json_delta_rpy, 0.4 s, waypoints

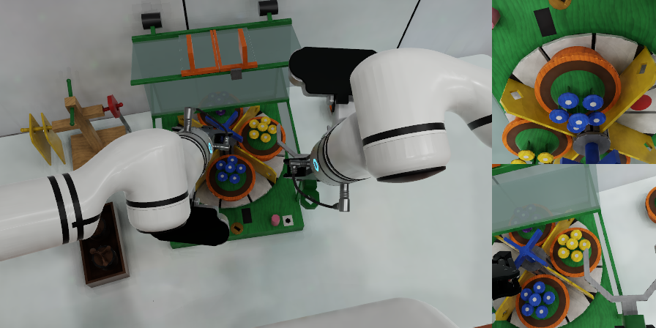R 349 -104 181, 31 1 -95, -19 -98 -7, 18. L 473 25 127, 59 -18 -79, 30 96 0, 0. Camera 103 35 782, 42 -8 -90, -19 -98 0

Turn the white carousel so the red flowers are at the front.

{"right": {"position": {"x": 31.3, "y": -38.2, "z": -22.7}, "rotation": {"roll": -1.5, "pitch": -1.6, "yaw": -6.8}, "grip": 0.00}, "left": {"position": {"x": -9.0, "y": -5.4, "z": -0.7}, "rotation": {"roll": 0.0, "pitch": 0.1, "yaw": -0.1}}}
